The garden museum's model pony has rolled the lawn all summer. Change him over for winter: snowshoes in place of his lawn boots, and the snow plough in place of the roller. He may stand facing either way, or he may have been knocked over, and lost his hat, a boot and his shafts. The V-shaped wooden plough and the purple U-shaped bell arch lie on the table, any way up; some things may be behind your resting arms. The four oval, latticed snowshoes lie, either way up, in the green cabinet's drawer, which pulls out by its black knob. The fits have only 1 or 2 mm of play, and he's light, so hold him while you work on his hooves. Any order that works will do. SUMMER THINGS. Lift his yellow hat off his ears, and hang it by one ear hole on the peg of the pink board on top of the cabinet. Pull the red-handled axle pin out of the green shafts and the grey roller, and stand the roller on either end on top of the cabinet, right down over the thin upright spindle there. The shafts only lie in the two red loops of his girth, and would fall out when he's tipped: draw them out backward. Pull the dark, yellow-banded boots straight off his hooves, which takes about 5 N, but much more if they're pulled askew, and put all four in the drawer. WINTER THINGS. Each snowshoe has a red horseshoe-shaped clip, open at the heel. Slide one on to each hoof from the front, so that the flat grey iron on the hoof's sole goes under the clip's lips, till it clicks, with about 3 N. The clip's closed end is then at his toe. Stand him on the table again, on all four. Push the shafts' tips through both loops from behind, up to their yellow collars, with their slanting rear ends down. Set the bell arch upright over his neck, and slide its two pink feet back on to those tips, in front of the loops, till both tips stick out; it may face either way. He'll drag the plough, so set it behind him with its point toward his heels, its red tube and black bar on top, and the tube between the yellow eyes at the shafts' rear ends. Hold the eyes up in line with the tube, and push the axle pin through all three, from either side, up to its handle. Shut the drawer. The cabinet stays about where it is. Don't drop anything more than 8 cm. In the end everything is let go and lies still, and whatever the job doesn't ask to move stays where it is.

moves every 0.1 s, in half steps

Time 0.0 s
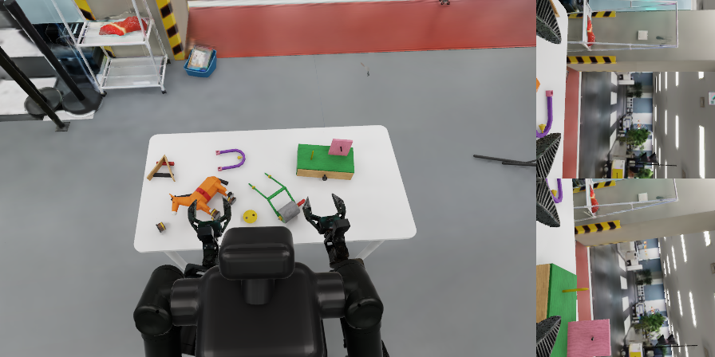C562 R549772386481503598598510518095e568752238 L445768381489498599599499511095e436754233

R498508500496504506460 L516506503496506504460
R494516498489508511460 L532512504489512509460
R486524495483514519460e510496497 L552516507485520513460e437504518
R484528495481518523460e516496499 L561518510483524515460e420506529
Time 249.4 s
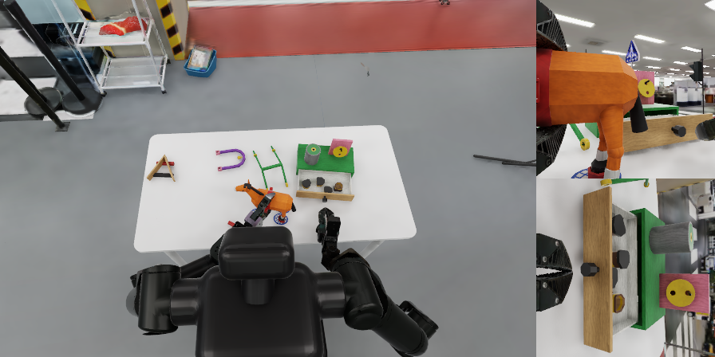C562 R562810382508543590600500491000e600745258 L510790389559500580500600500072e409758287

R501502512 L498502500500500502524
R500502526 L498502500500500502524
R501502544 L500502500500500500522
R502502556502500500500 L502500498500500500512
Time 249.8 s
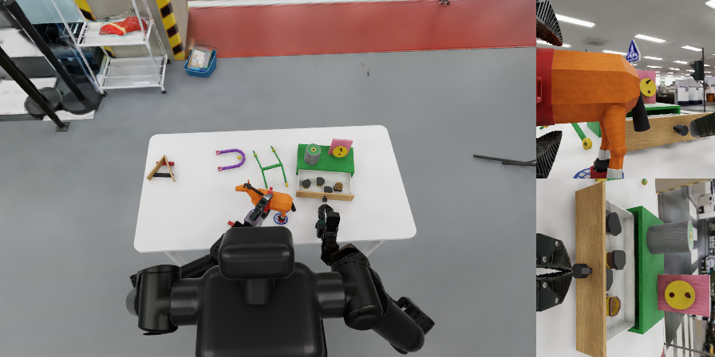C562 R562811388508543590600500492000e598747262 L509790390559500581500600500093e409758287

R506500566
R506500570
R505496574 L493500486
R507494577 L484498473
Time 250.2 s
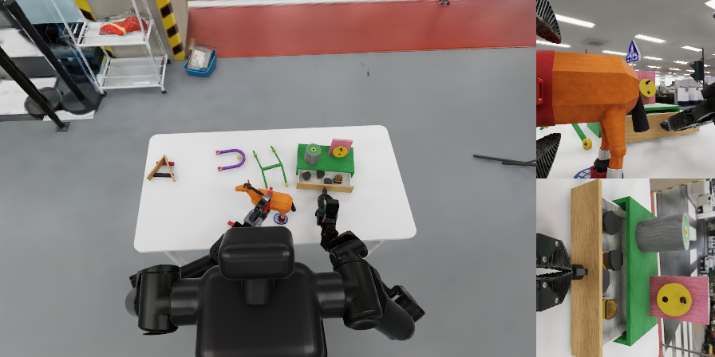C562 R563811399508543590600500492000e595750270 L509790389559500581500600500095e409758286

R506494568 L469502456
R506494563504500500500 L459500445
R503496540 L467504458
R504498528 L460504467496500506500
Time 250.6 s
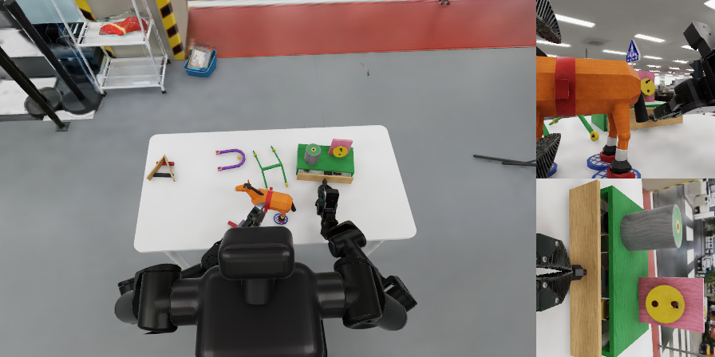C562 R564811411507541591600500492000e592753278 L501791380559501581499600499095e400754280

R502498524 L444502470495500512500
R503498522 L442504474495500512500
R503498514 L441504488493498516500
R501498510 L432506498491498521500
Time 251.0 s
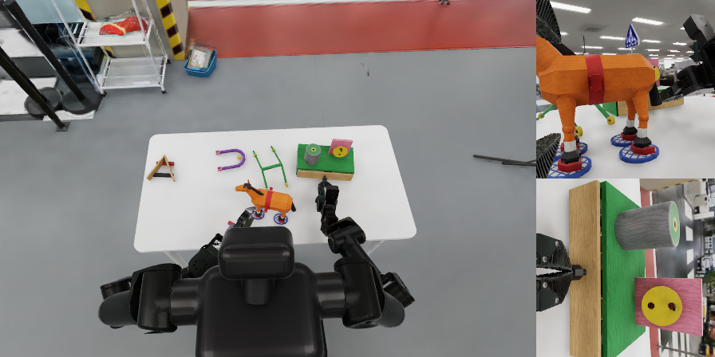C562 R564810415508541591600500492000e591754281 L490792376558512580488599494095e391748277

R501500508 L430504504493498522500
R502500504 L431504508493498522460
L429506510491500523460
L427502513490500525460
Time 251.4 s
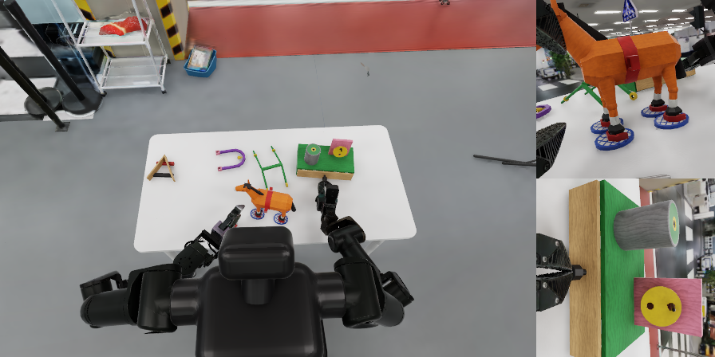C562 R564810415508541591600500492000e591754281 L475795377554527579471595487069e381738277

L429500514492498526460
L431502512493498524468e468456498
L429504512493500524478
L429504514490500525489
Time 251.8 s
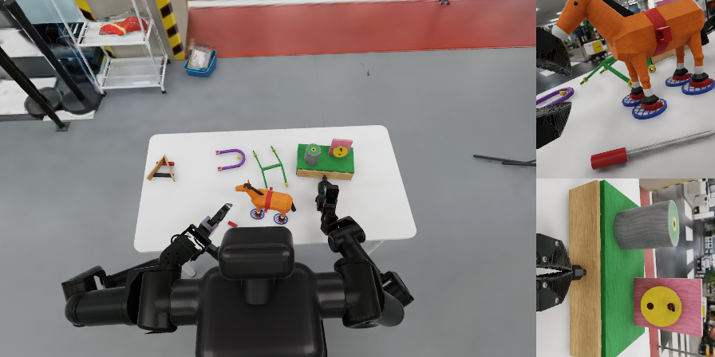C562 R564810415508541591600500492000e591754281 L463796378549540578457589481033e375730277

L429504516490498525500
L433500518493498524500
L434504524493500524500
L434504532490500525500
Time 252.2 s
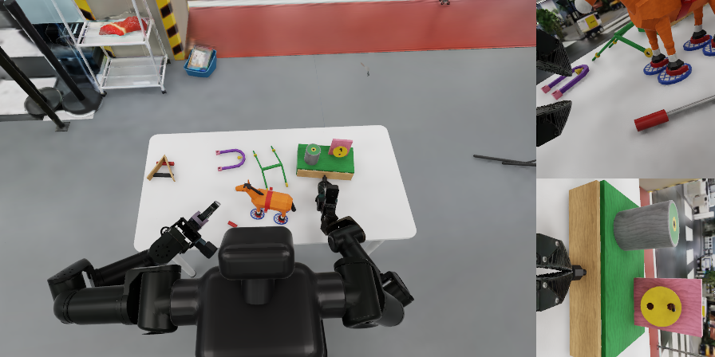C562 R564810415507541591600500492000e591754281 L447799381539556574441576474030e371721279

L434502536492498526500
L435500540492498526500
L437504544490500525500
L437502550493500524500
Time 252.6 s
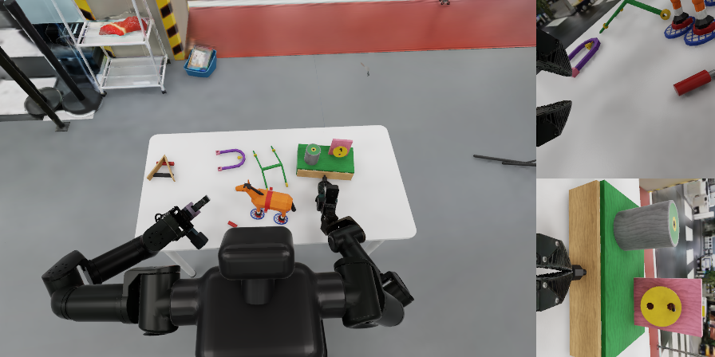C562 R564810415507541591600500492000e591754281 L435801388527567569428562468030e370718283

L437502550492498526500
L437502548492498526500
L439500550494498524500
L437502550492498526500
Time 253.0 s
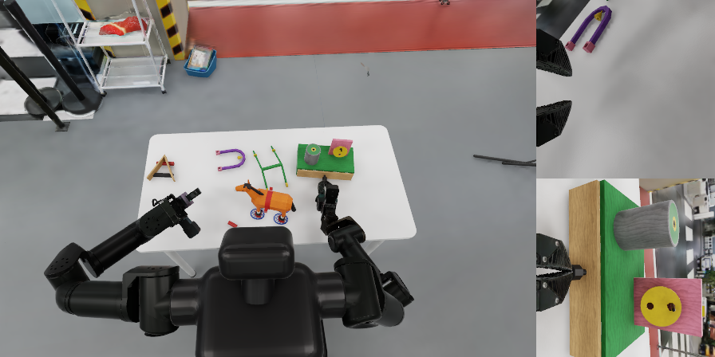C562 R564810415507541591600500492000e591754281 L422803397514575564419546464030e371719288

L439502548490498525500
L439500550493498524500
L439502548493498524500
L437504546490498525500
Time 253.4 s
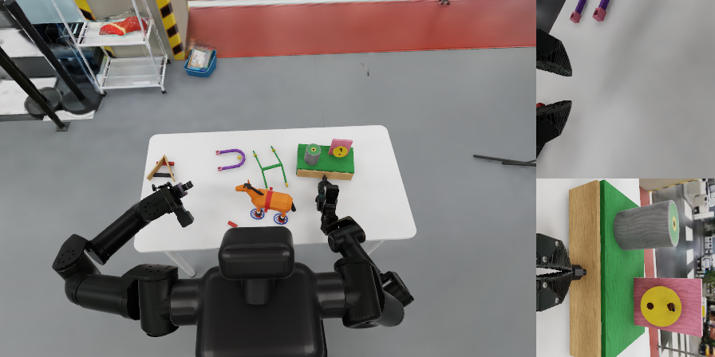C562 R564810415507541591600500492000e591754281 L410804405499581559412528461030e374721295

L441504544491498523500
L464500530495500514500e517514523
L471500522497500512500e515512519
L469504520495498512500
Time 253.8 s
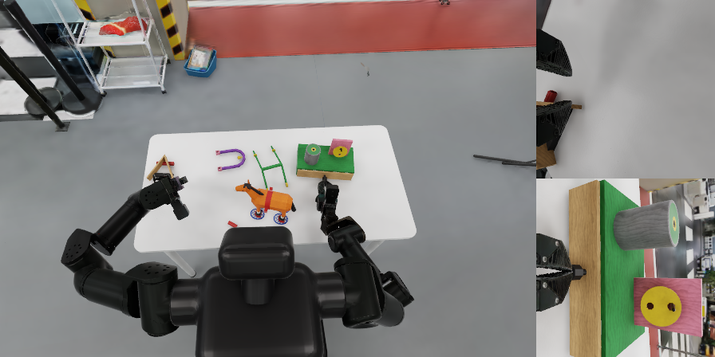C562 R564810415507541591600500492000e591754281 L403805411490583555410516460030e377723300

L468504524495498512500
L475502520495498510500
L479502515497500510500
L485500511498500506500
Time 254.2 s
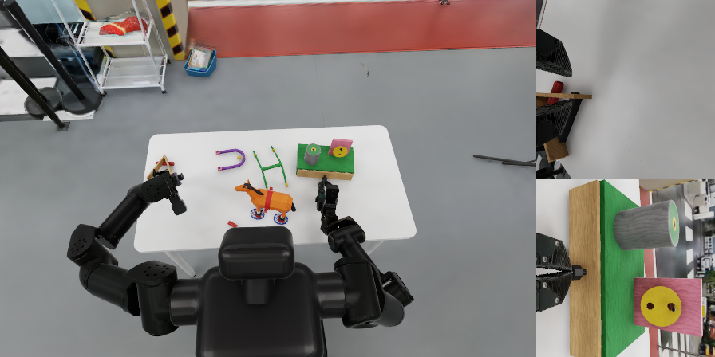C562 R564810415507541591600500492000e591754281 L398805414484583553409509459030e380724305

L488502507498500504500
L488502507498500506500
L488504507498500506500
L487502509498500506500
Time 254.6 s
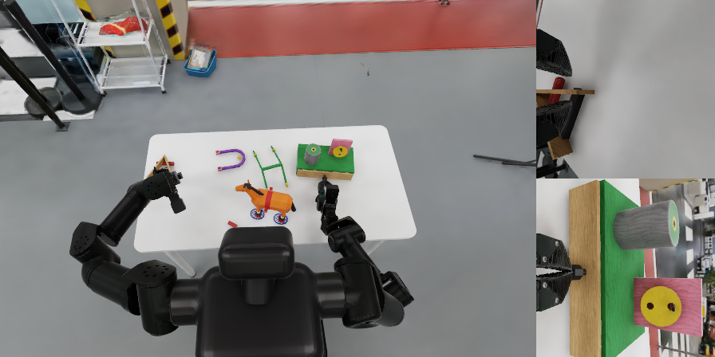C562 R564810415507541591600500492000e591754281 L396806416481583552409505459030e381724307

L488502507
L494500504
hold
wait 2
R497482480 L495516512
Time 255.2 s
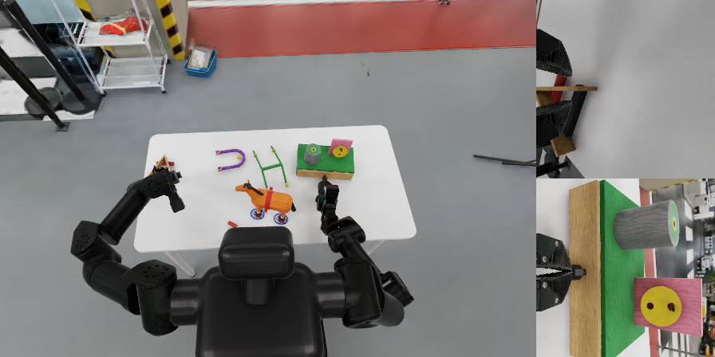C562 R564810415508541591600500491000e592753280 L394806417480583552409503459030e382724308

R497464458 L491530521
R493458453 L488540525
R495464458 L486542527
R496480476 L489532519
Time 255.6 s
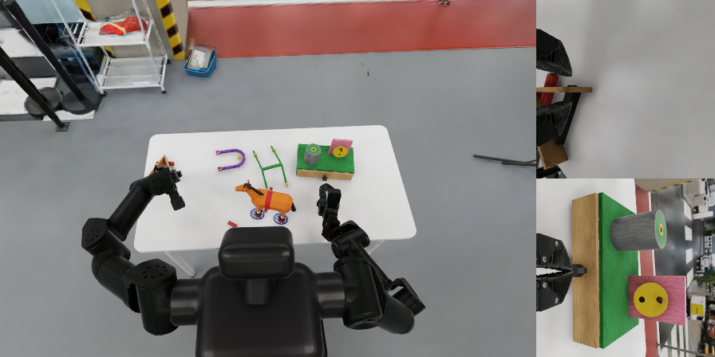C562 R564803407508541591600500491000e596750275 L392813422480583552409504459030e386726312

R497494490 L491520509
L496506504
hold
L500500500500498500471
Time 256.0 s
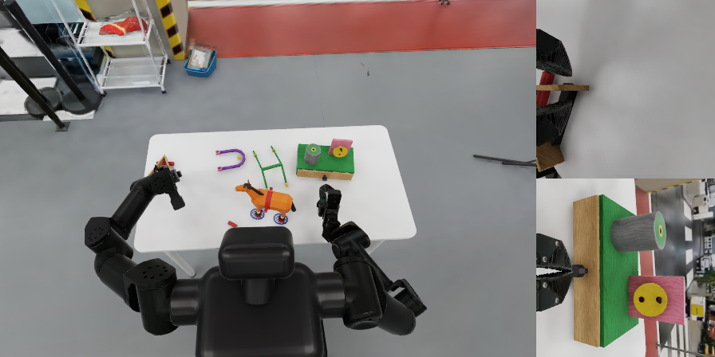C562 R564803406508541591600500492000e597750274 L392815423480583551409503459026e387727314

L500500500500498500471
L502500502502500500479
L500500500500500500494
L500500500500500500494
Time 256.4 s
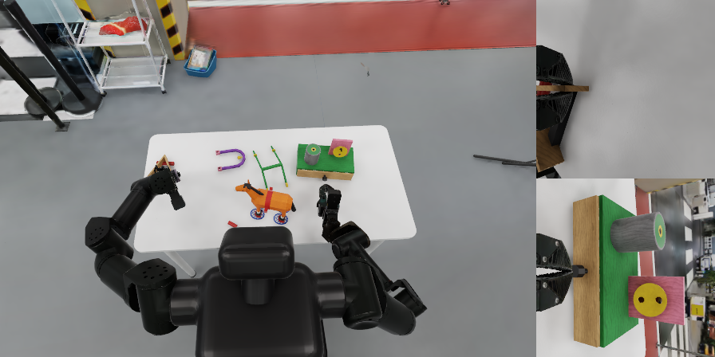C562 R563803406508541591600500492000e597750274 L392815423479583552409503458007e387727313

L500500500500500500494
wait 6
L500482496
L502466492
L504450492
L506450492
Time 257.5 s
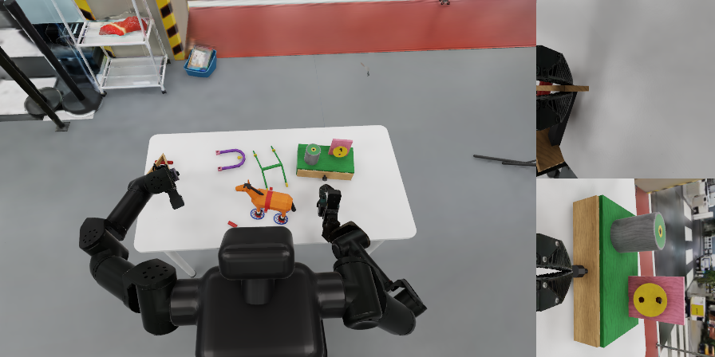C562 R563803406508541591600500492000e597750274 L392809421479583551409503458007e385725312

L506456492
L504462494
L504470496
L502482500
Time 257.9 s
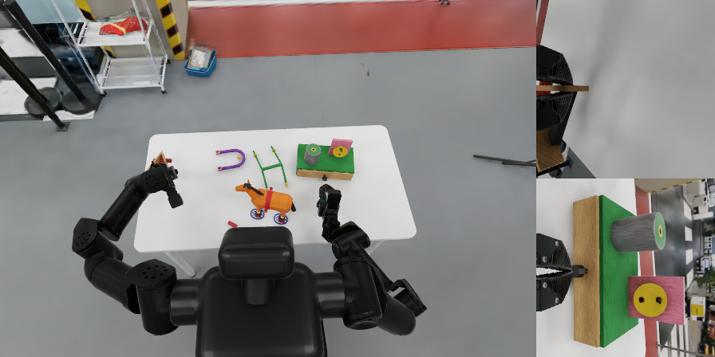C562 R563803406508541591600500492000e597750274 L393803420479583551409503458007e382723310

L502484500
L502482498
L502480498
L502480500
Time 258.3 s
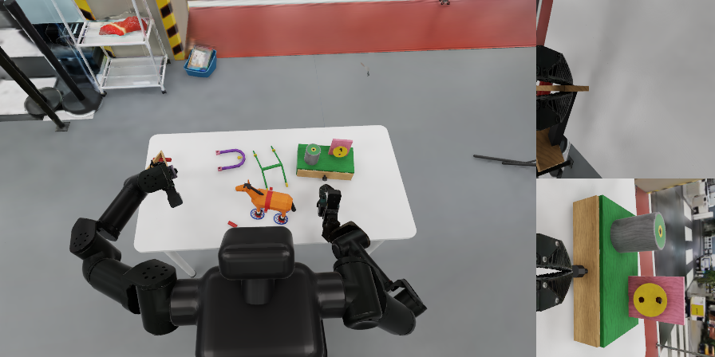C562 R563803406508541591600500492000e597750274 L393800419479583551409503458007e381722309

L502480498
L502482500
L502488500
L502494500
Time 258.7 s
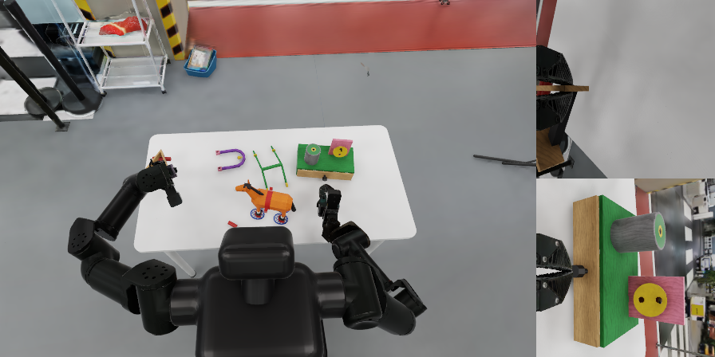C562 R563803406508541591600500492000e597750274 L393798419479583552409503458007e380721309

L500496502
hold
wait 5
R492492496502492498535 L519492485503502490494
R485484489504482496535 L538486470505502482494
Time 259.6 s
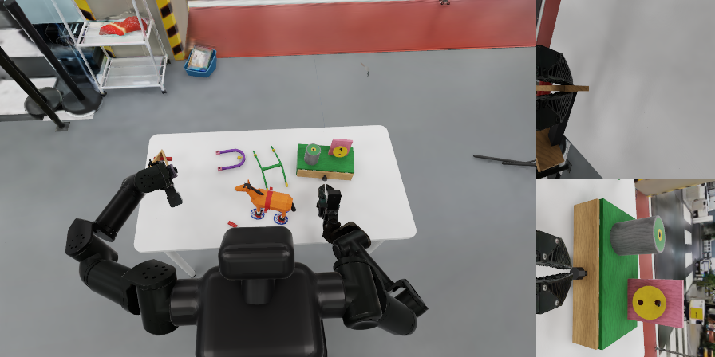C562 R562802406504540591600500496014e599748273 L396796417483583553409508459007e379720307

R481478485504476496530 L549482457505504478494
R481478483504476496513 L557482453506506476494
R483478485506478494500 L551482457505504478494
R483478485506478494500 L551482455505504478494
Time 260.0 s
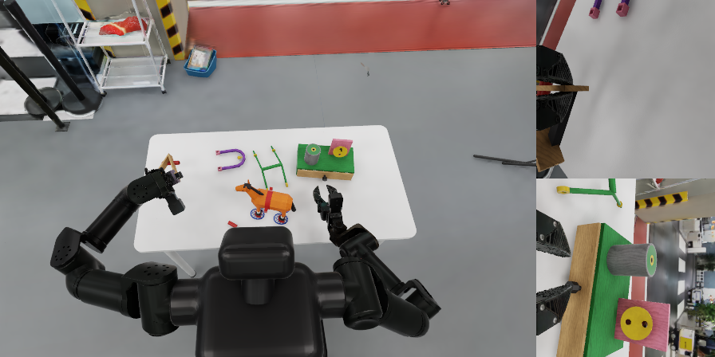C562 R558797402490537592599497512035e605743272 L406792409499583556411525462007e373717298

R481478483506476496500 L555482453506506476494
R481476483506476494500 L557480451506506476494
R491486489502486496500 L534490468503504486494
R489484491504484496500 L536490468503504486494
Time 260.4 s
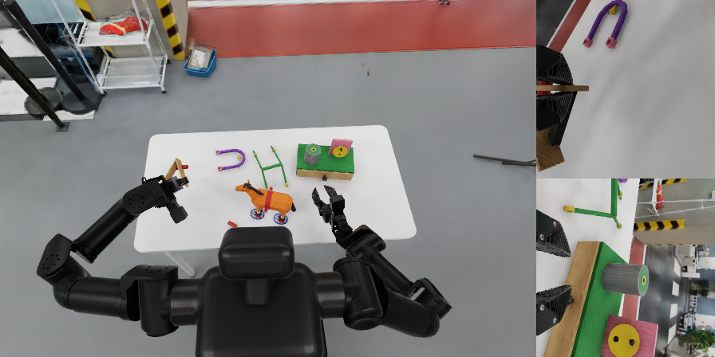C562 R554794400478535591596494526035e610737271 L415788402512580559414538466007e369713290

R481480487506478496500 L547482461505502480494
R481478485506476494500 L557480451506504476494
R491486489502486496500 L536492466503504486494
R491484491504484496500 L534490466503504486494
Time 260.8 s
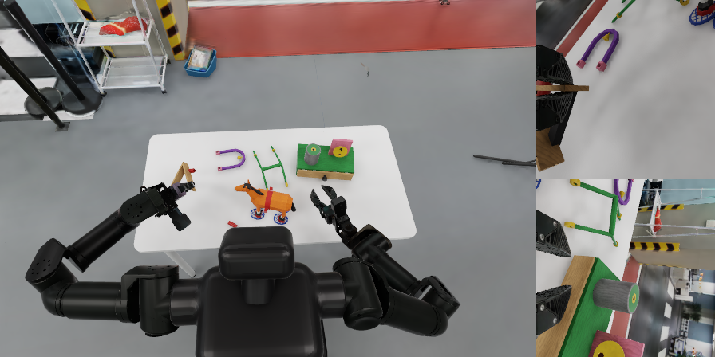C562 R551790397466532588592490539035e614732272 L424785395523575562419550469007e367708285

R481478487506478496500 L547482461505504478494
R483476485506476494500 L557480450506506476494
R491486489502486496500 L536492464501504486494
R491486489504486496500 L536494462501504486494
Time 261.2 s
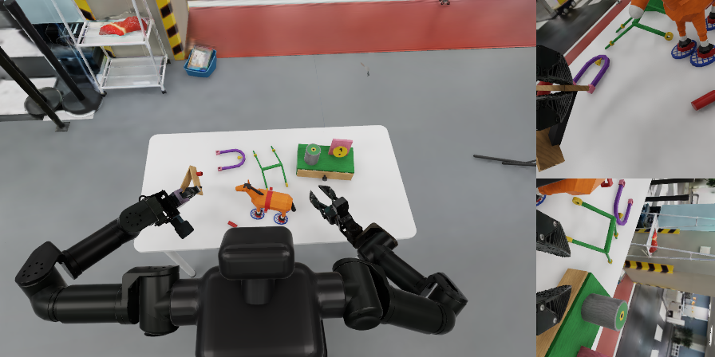C562 R547786394455531584585486550035e617728273 L433781389535569563426562473007e365702281

R481480485504478496500 L547486459505504478494
R483478485506474494500 L558484446504504474494
R492484494504486496500e506490502 L534496462501502486494
R493488492504486496500 L536494464501504486494
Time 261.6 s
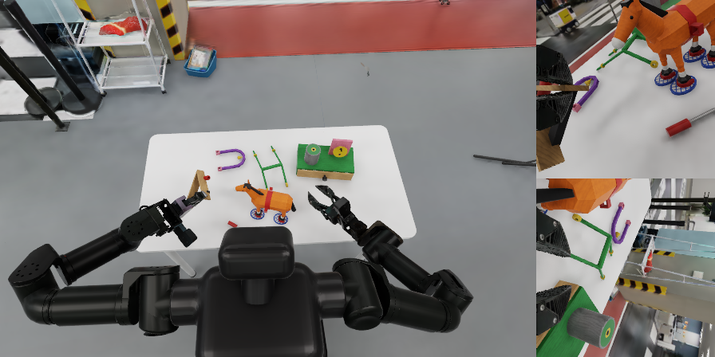C562 R544783391445529578577483561035e619724274 L441777382545561565435573477007e364698278

R481480485504478496500 L547484459503504480494
R483476485506476494500 L557482448504506476494
R492484494504486496500 L536494464501504484494
R490486493504486496500 L534494464501502484494
